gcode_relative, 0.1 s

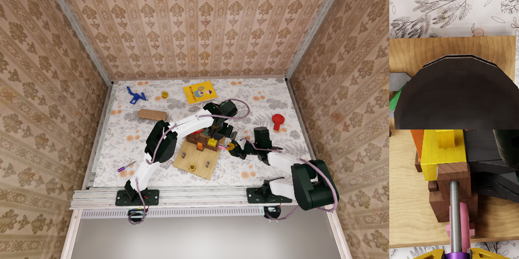R 222 -138 70, 30 80 -52, 91 -40 -8, 14. L 317 -86 83, 26 -13 -96, -39 -92 1, 92. Camera -169 16 958, 49 2 -87, -1 -100 -3

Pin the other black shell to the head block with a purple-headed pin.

T1 G91 G1 X-2.1 Y-0.9 Z-3.8 A-0.5 B0.9 C-0.3 S12.3
T2 G91 G1 X-1.8 Y0.5 Z5.9 A0.0 B0.0 C0.0 S93.0
